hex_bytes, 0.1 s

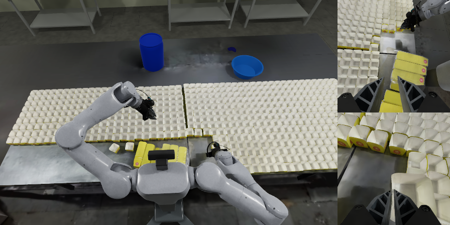R 287 1188 466, -4 80 60, 98 -9 18, 1. L -104 885 546, 54 84 -6, 8 -12 -99, 21. Camera 1304, -2 84 55, 100 2 0

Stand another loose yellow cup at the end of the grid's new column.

75F8557D97967C8854FFF800800800800800800BCB
